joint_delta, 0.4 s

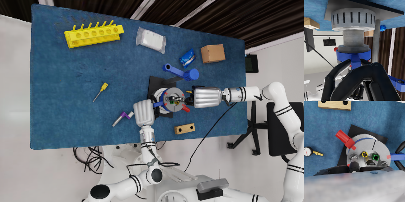R joints 73 -79 28 -45 4 -68 235, 410 -22 208, -9 0 -100, -22 98 2, 18, tips -9 99 114, -28 115 144, -26 72 85, -38 80 64, -56 81 57. L joints -19 -111 -23 -109 48 74 32, 385 92 117, 33 -92 -22, 94 33 1, 17, tips 21 98 106, 48 121 136, 41 79 83, 54 82 67, 68 86 54. Camera 345 507 967, 6 -42 -91, -1 -91 42

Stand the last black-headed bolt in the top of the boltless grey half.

R502498499502500501502482t500500500i500499500 L500500500500500500500483t500500500i500500500
